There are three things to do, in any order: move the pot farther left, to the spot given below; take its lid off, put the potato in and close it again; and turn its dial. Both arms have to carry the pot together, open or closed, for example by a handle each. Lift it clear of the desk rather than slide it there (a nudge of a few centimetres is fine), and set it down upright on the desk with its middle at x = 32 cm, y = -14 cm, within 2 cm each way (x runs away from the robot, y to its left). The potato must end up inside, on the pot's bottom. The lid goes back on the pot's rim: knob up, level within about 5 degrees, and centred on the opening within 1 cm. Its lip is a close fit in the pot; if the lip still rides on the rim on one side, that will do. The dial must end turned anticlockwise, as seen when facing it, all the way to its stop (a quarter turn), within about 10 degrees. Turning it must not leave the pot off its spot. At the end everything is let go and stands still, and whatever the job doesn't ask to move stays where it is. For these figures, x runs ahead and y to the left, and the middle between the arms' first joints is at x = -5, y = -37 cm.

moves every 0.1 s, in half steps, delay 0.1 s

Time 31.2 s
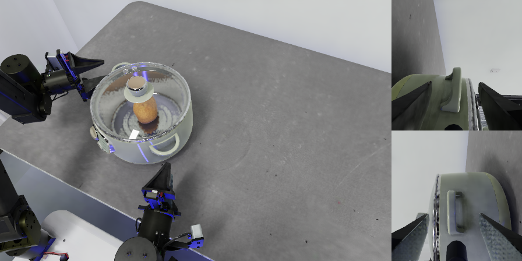C559 R485624301517505598499600495054 L439623373592501538501400500054

done
